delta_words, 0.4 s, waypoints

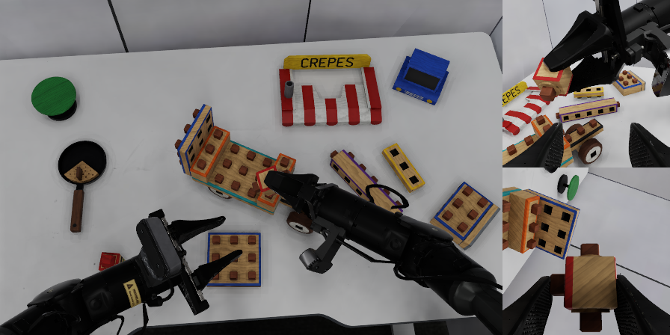R 41 708 285, -80 27 53, -39 -91 -13, 42. L -37 703 201, 85 23 48, 47 8 -88, 45. Camera 940, 0 92 40, 100 0 0

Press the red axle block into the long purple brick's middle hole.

R left 11 down 5 near 35 tipaway 4 ccw 8 tipright 4 close 42 L right 0 open 1
